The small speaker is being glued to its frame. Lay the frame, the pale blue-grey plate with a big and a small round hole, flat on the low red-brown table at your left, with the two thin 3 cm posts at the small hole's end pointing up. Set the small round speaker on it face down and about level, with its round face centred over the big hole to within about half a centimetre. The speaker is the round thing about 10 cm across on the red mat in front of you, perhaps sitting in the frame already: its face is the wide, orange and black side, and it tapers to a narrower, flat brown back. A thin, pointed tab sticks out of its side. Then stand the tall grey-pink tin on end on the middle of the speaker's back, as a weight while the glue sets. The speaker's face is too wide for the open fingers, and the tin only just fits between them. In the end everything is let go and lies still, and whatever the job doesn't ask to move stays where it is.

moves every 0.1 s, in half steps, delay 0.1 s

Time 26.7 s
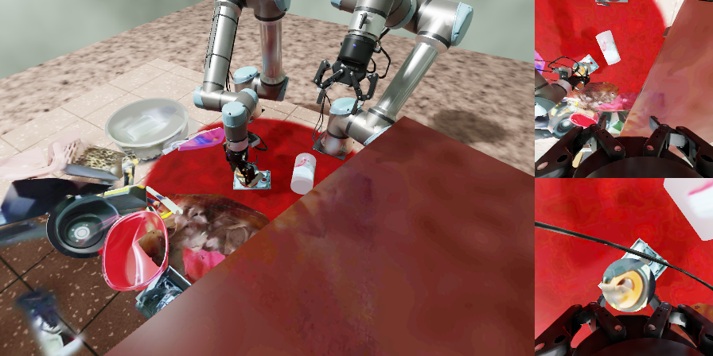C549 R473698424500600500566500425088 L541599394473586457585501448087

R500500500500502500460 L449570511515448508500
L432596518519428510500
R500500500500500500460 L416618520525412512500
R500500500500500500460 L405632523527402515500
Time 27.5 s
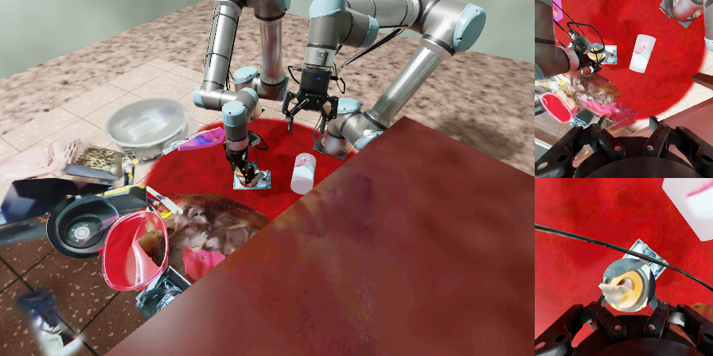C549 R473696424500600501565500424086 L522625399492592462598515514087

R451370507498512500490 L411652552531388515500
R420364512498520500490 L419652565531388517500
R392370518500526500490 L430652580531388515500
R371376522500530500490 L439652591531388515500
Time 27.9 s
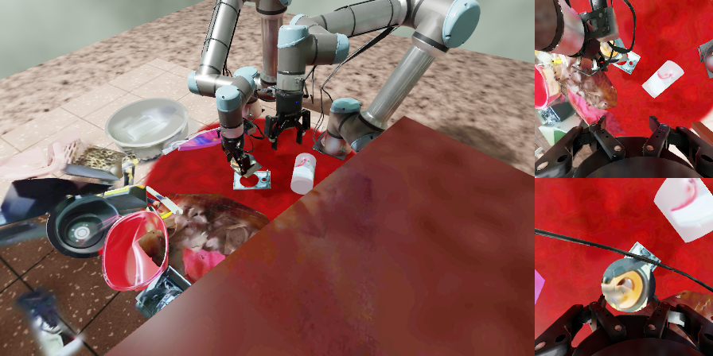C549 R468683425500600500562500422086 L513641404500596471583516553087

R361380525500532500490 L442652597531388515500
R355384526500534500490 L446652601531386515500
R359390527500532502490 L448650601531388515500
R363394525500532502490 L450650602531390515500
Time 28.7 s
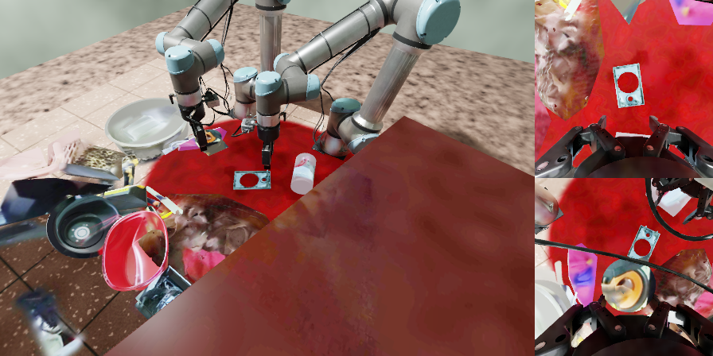C549 R437658430500600500541500409086 L500677425501600497510503599087

R455464510498510500490 L494572516504484502500
R471476505498506500490 L497546508502492500500
R484486502 L500526504
R492490501 L500512502
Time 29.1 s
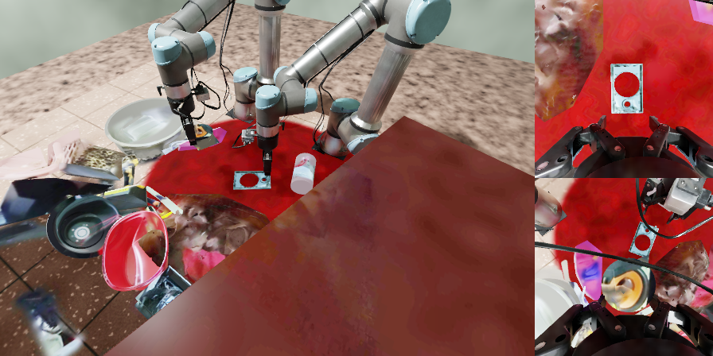C549 R431653432500600500536500407086 L499687428500600500501500600087

R496494500 L500506502
R498494500
R498494500
R498494500
R498496500
R498496500
R498496500
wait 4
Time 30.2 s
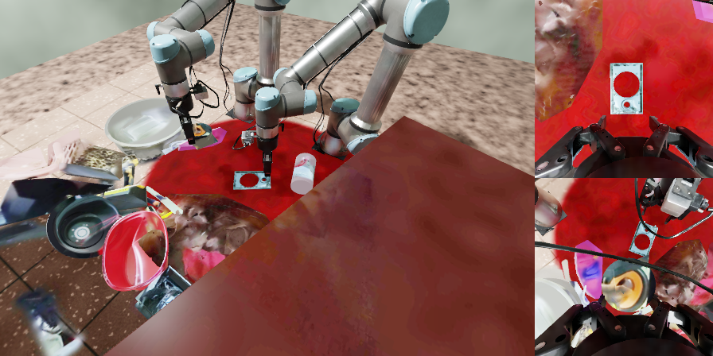C549 R430652432500600500536500407086 L499688428500600500500500600087

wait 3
L500522500500498500488
L500546502502496502488
L500566502502496502488
L502578502
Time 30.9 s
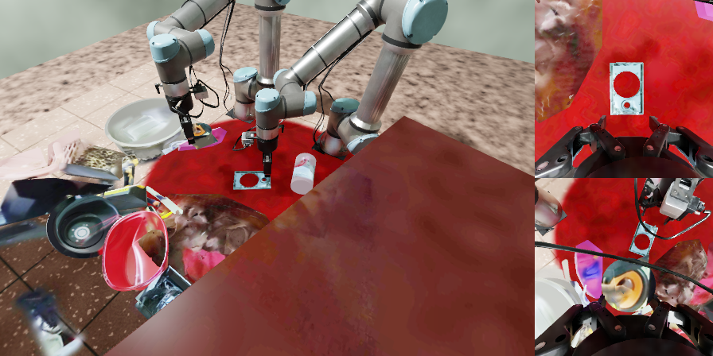C549 R430652432500600500536500407086 L499690428500600500499500600082

L502576502
L502572502
L502552500
L500534500
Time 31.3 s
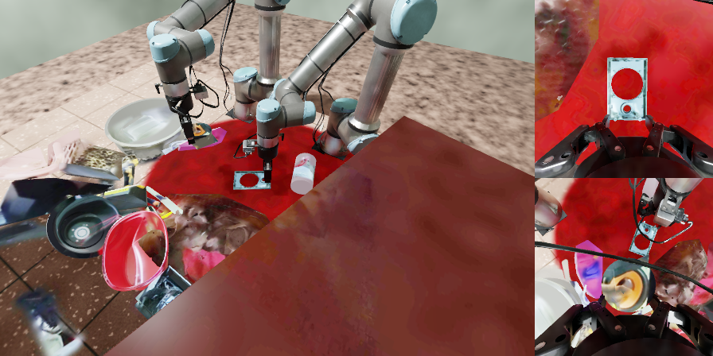C549 R430652432500600500536500407086 L499699429499600501498499600075

L500518500
L500510500
L500504500
hold
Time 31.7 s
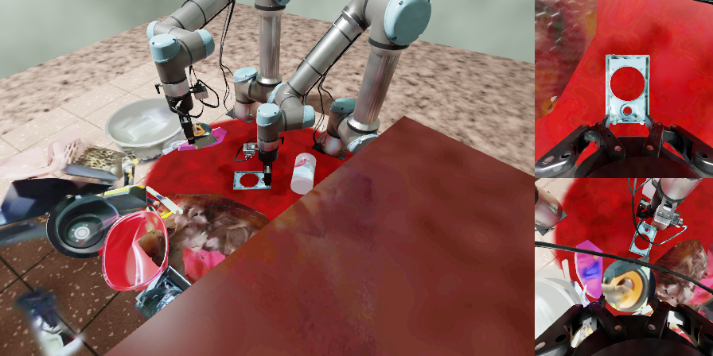C549 R430652432500600500536500407086 L499702429499600501498499600075

hold
hold
L500500500500500500460
L500500500500500500460
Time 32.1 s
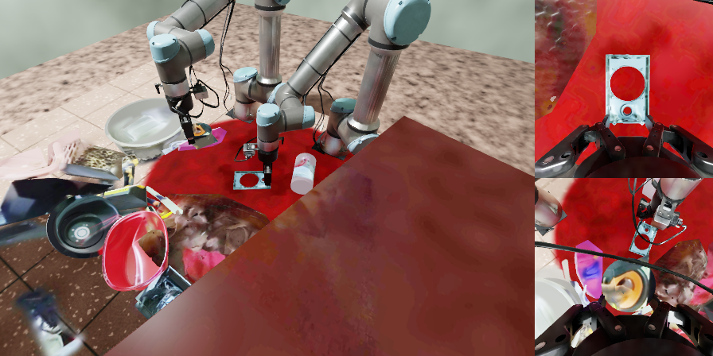C549 R430652432500600500536500407086 L499702429499600501498499600075

L500500500500500500460
hold
R521488494501498486490 L500500500500500500460
R542476486501498472490 L500500500500500498460
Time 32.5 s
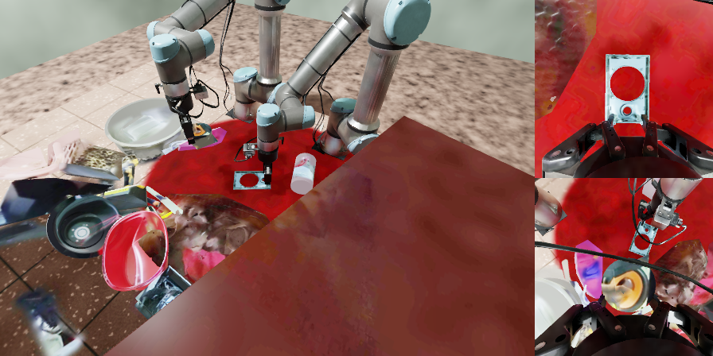C549 R430652432500600500536499407086 L499702429499600501498499600058

R579452473501494448490 L500470500500500498460
R608432462499492426490 L500440500500500498460
R633416455499492409490 L518390496500496500490
R649404450500490400490 L537350490498490502490
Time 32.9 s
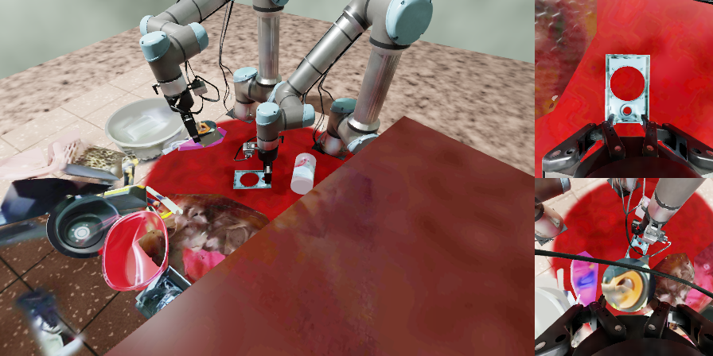C549 R439648429519598500537493408086 L499700429500600501498499600058

R656396447500490394490 L572330481498482502490
R660392445500490392490 L603320474498476502490
R658390443499490389490 L626320468500470500490
R658388443499492389490 L642320463500466500490
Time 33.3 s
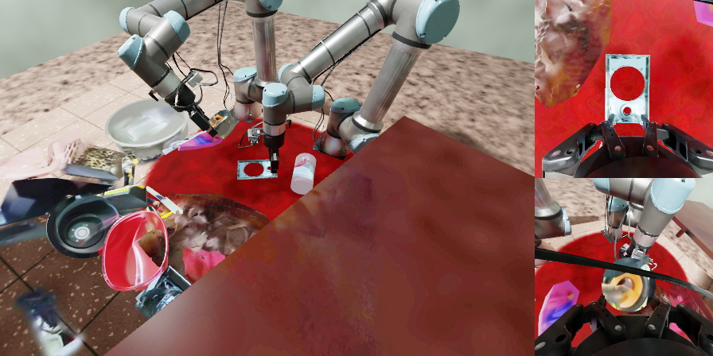C549 R458636423559581503536477409086 L506681427500600500492500600058

R658388441499492389490 L648322462500464500490
R658388441501492390490 L652322462500464500490
R654390441501492390490 L654322463500462500490
R652392440500492392490 L656324463500462502490
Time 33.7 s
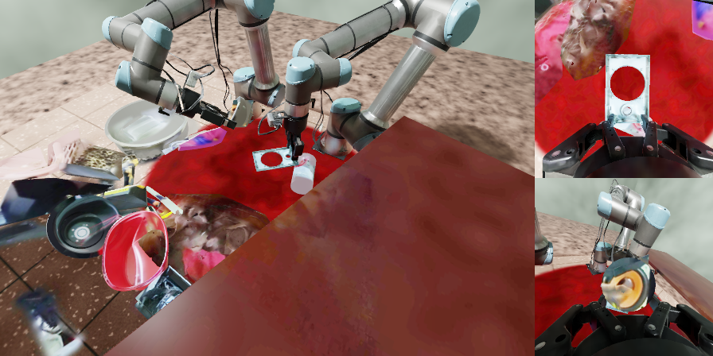C549 R480622416591540507524461411085 L525657421500600500476500597058

R644396442500492396490 L656324463500462502490
R638400443500492400490 L656324465500464502490
R626410448501494410490 L663332457498464500490
R613418453502494418490 L667342452498462500490
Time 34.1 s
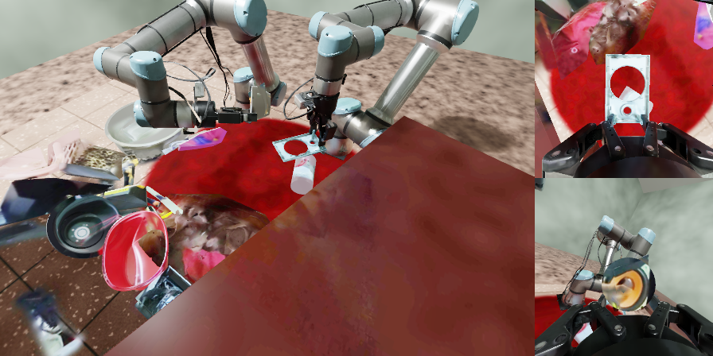C549 R495611410599503511511454412085 L541639417500600500463500593058

R592434461502496434490 L679372435498462500490
R574446467501496446490 L689402420500460500490
R548464477501498464490 L696436404500462500490
R530476485500498478490 L699462393500462500490
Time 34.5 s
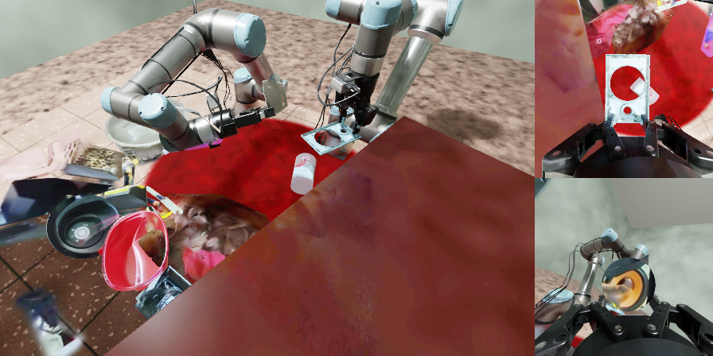C549 R508602405595471513498453412085 L565621408500600500446500584058

R515486491501500488490 L693486392500464500490
R509492495501500494490 L683502393500466500490
R504496498 L640532419500474500490
L600556443500482500490
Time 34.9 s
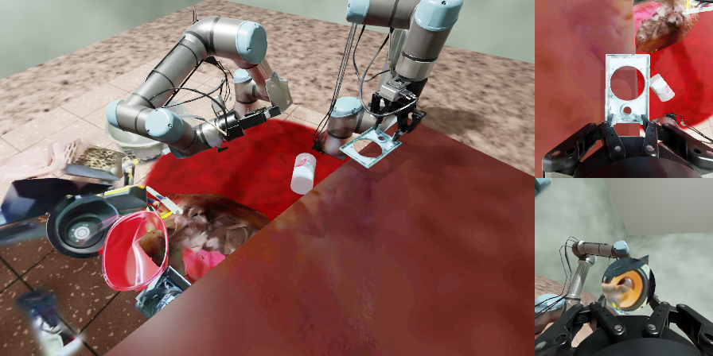C549 R510600404593466513496453412085 L587620395500600500435500576058

L561566468500490500490
L534568483
L517550492
L508534497
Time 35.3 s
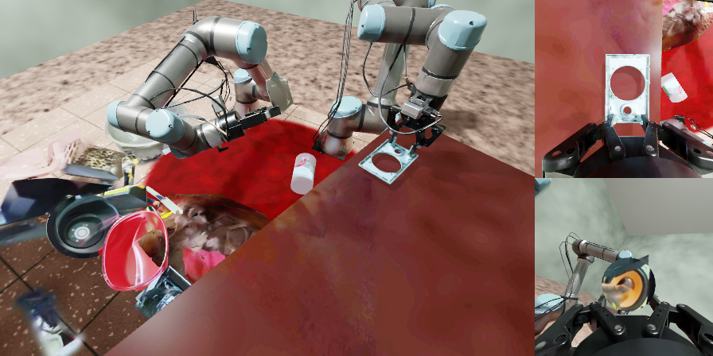C549 R510600404593466513496453412085 L594627391500600500431500573058

L504518498
L502510500
L500504500
hold
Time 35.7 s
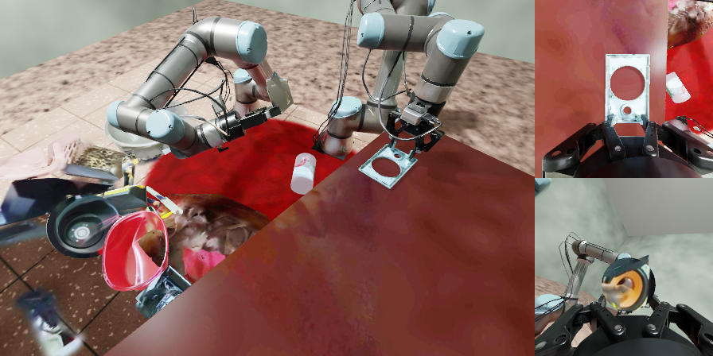C549 R510600404593466513496453412085 L595630391500600500431500573058

hold
hold
L500500500498500500529
L500498500498500500529
L500500500498500500529
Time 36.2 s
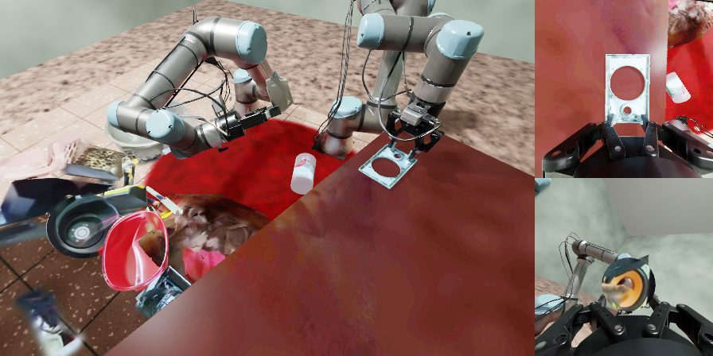C549 R510600404593466513496453412085 L595630391500600500431500573058

L500498500500500500529
L500470500500500500524
L500440500500500500509
L471402509499500514500
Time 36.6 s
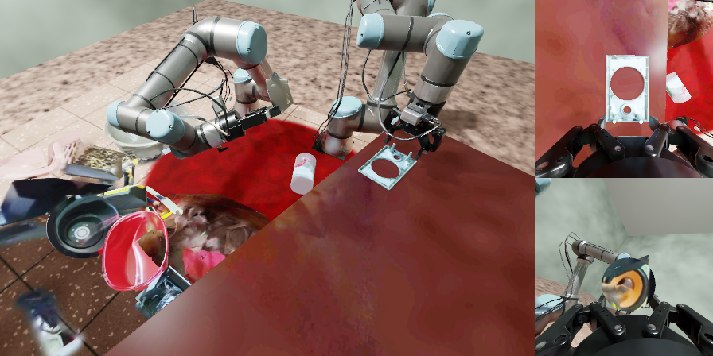C549 R510600404593466513496453412085 L595629391500600500431500573087

L442372517497500530500
L392372532493498554500
L353378542491498573500
L322390551488498587500
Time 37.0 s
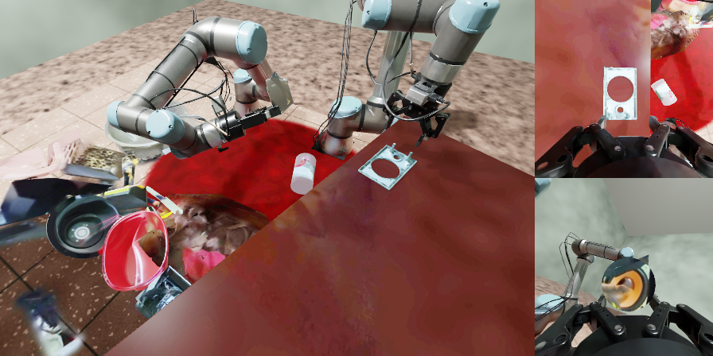C549 R510600404593466513496453412085 L588617392489599499431493572087

L302400557487498597500
L293404558486496601500
L289408562486498603500
L293410562488498603500
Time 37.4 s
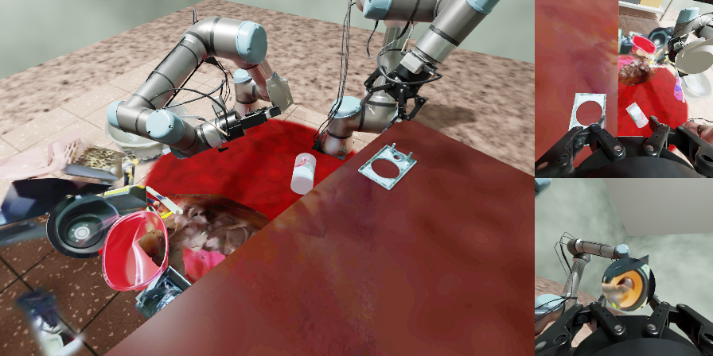C549 R510600404593466513496453412085 L562604399448585492439469572087

L299412563488498601500
L318418559489500591500
L336426557490500583500
L351444550491502569500
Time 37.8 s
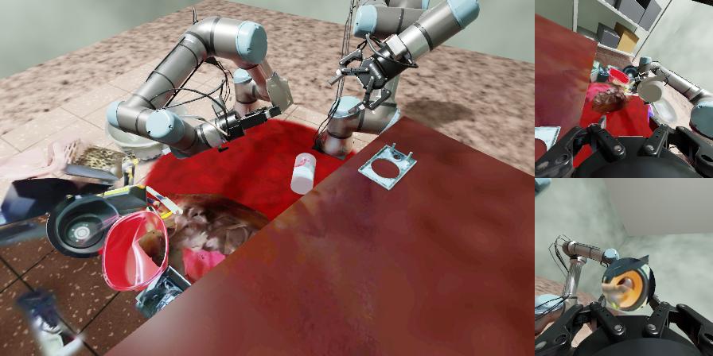C549 R510600404593466513496453412085 L541595404421560488452452574087

L361460543494502558500
L384480531496502540500
L404496519498502526500
L435502510501500514500
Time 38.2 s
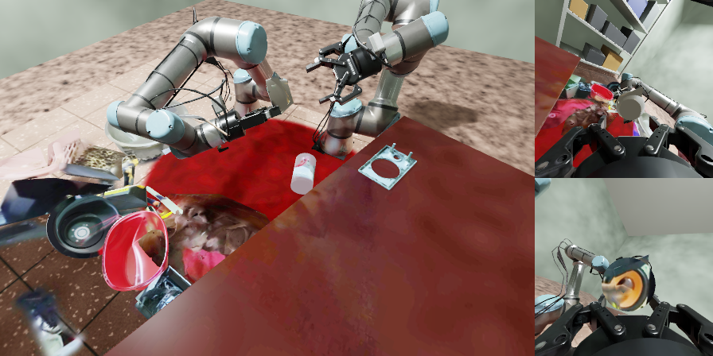C549 R510600404593466513496453412085 L522589409408537486466444576087

L459504504499500508500
L478504502
L490502499
L494502499
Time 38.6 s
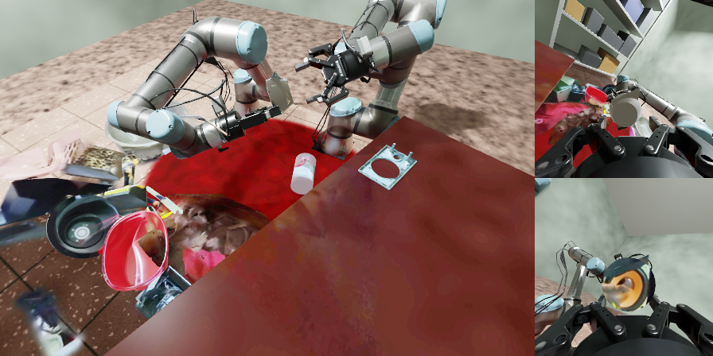C549 R510600404593466513496453412085 L518590410407534486468443576087

hold
hold
L482508494502500500500
L467516489
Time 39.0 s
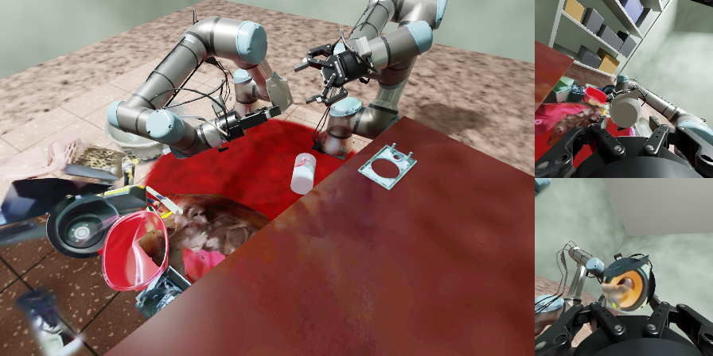C549 R510600404593466513496453412085 L517590410407534486468443576087

L451522487
L441526486
L441524488
L443522490
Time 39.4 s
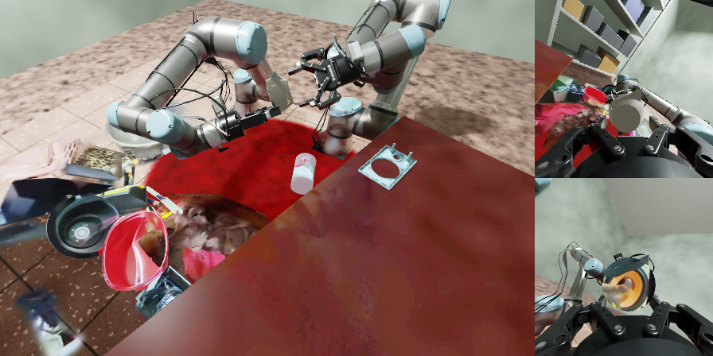C549 R510600404593466513496453412085 L512592408407534487468442575087

L458516494
L472510495
L486506499
L492502499
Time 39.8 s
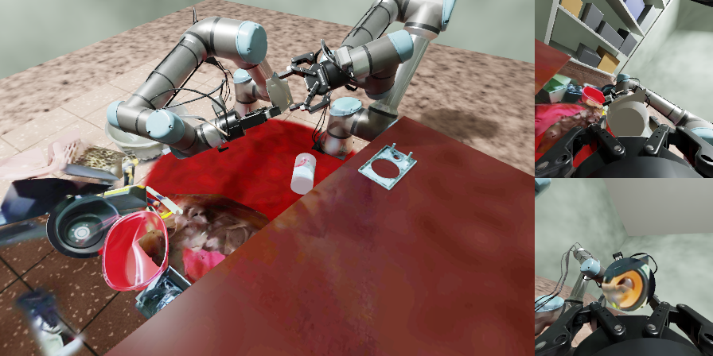C549 R510600404593466513496453412085 L506594407407534487468442575087

hold
hold
hold
hold
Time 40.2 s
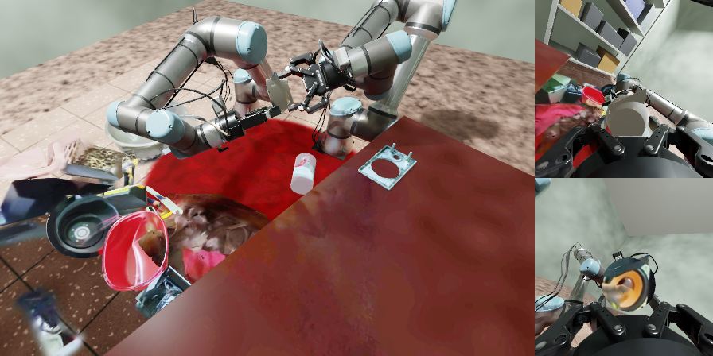C549 R510600404593466513496453412085 L506594408407534487468442575087

hold
L502500500502500500460
L502500500502500500460
L502500500502500500460
hold
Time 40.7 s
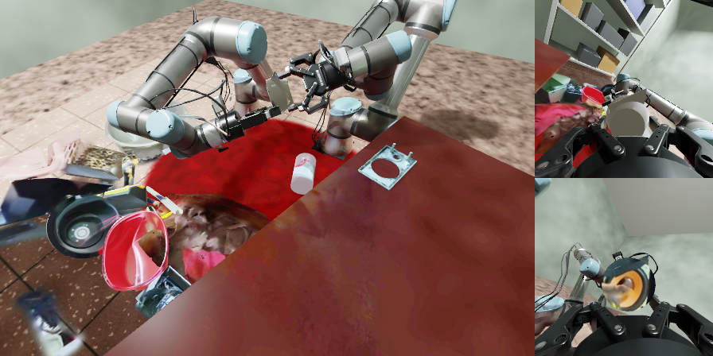C549 R510600404593466513496453412085 L506594407407534487468442575083

L500500500500500500460
L500500500500500498460
L500500500500500498460
hold
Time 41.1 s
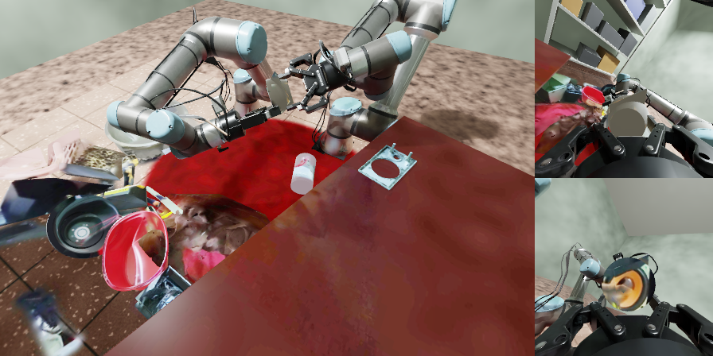C549 R510600404593466513496453412085 L506594407407534487468442575080

hold
hold
hold
hold
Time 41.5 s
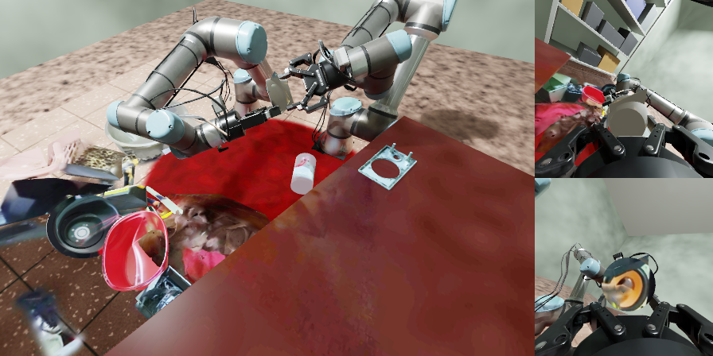C549 R510600404593466513496453412085 L506594407407534487468442575080

R498500500500500500514
hold
R484512494
R469522489
